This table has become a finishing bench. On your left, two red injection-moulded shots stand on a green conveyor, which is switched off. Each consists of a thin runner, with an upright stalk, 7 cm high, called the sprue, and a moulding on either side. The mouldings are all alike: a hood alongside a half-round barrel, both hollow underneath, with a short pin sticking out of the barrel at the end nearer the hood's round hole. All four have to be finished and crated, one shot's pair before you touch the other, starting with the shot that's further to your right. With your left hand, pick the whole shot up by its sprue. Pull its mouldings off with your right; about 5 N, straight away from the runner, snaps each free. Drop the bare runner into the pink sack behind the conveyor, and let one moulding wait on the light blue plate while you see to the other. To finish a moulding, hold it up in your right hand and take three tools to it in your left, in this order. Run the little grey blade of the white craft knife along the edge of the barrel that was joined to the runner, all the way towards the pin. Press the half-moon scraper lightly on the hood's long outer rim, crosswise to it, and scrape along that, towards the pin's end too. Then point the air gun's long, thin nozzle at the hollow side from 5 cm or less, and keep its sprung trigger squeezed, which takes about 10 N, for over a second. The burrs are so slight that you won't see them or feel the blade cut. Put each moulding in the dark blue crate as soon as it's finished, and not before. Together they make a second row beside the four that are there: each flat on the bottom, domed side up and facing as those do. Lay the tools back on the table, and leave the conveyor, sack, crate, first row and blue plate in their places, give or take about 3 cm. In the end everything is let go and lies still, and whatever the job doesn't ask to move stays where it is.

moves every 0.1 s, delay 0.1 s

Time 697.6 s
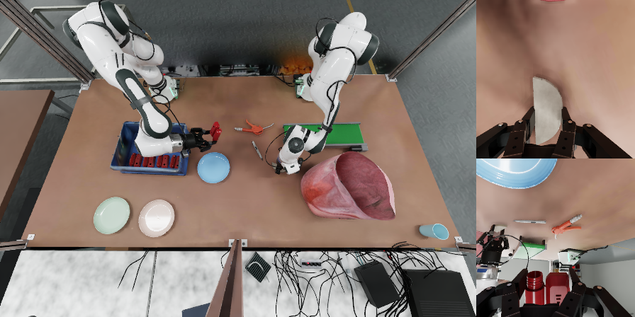C570 R464707355577548542452502587064e368606418 L558762328500600500460500409040e600620409

hold
hold
L500501500
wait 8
L500501500500500500528
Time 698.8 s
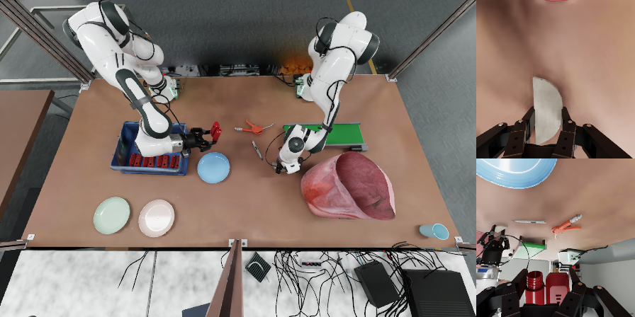C570 R464707355577548542452502587064e368606418 L558762328500600500460500408040e600619409

L500501500500500500528
L500501500500500500528
L500501500500500500522
L500501500500500500510
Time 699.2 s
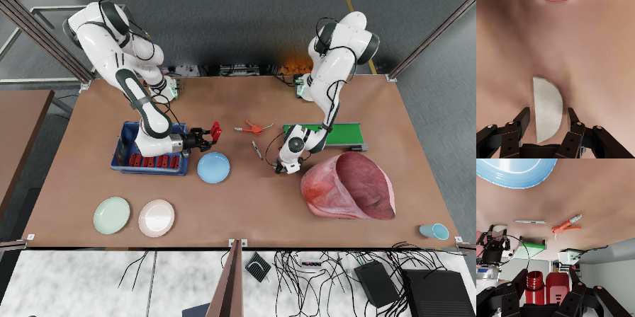C570 R464707355577548542452502587064e368606418 L558762328500600500460500408069e600619409

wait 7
L500497499
L500494499
L497482504
L494470509
L485458526500499500500
